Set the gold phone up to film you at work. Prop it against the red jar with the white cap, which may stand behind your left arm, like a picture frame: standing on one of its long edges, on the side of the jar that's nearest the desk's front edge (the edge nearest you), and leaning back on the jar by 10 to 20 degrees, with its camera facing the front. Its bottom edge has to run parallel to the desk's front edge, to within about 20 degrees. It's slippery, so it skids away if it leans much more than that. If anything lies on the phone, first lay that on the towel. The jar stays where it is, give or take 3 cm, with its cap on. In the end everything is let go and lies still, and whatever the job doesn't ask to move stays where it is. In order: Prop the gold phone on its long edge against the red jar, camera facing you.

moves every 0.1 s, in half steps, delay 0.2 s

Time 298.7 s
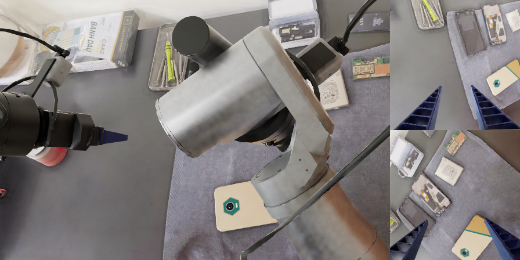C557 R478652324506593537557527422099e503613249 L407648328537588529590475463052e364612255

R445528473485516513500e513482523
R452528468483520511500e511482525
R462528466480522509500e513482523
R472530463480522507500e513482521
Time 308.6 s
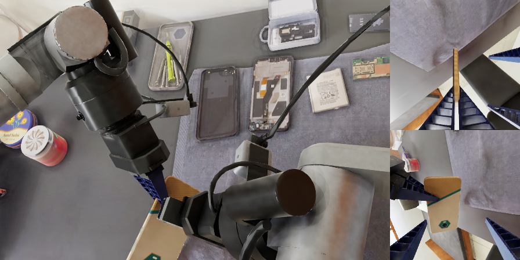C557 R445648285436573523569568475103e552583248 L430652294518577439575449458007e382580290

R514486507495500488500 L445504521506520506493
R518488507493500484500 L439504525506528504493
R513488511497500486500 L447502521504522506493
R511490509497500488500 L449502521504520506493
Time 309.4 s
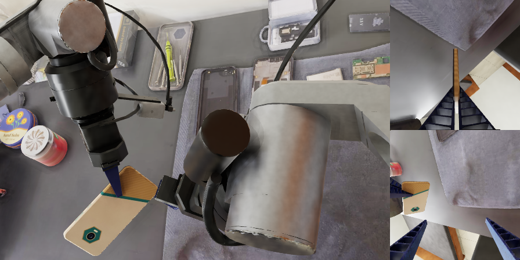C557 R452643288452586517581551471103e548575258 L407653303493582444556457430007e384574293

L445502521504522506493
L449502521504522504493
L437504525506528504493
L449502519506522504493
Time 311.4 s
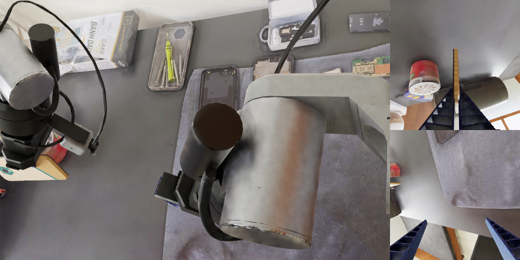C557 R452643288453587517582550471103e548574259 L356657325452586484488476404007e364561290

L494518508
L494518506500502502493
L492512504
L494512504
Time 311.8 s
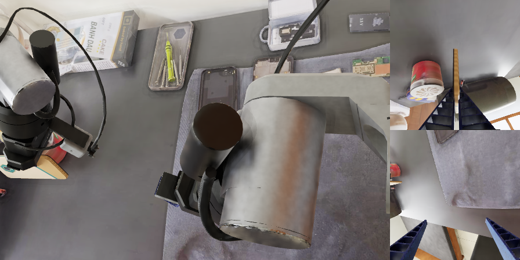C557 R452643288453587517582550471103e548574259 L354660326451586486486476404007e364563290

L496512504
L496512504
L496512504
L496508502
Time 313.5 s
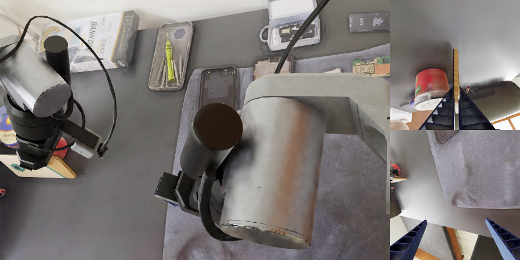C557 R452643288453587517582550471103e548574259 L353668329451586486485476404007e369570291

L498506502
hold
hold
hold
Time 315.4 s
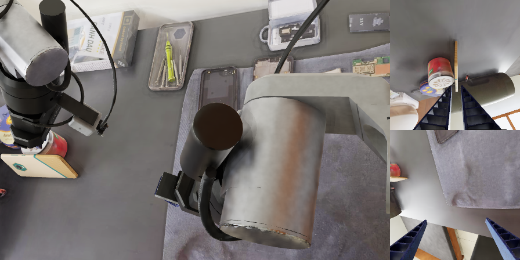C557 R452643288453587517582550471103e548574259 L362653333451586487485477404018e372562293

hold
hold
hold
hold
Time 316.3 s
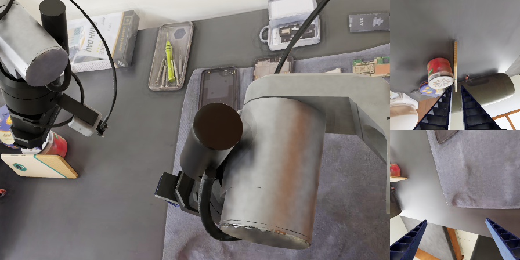C557 R452643288453587517582550471103e548574259 L362653332450586486485476404018e371562293

done
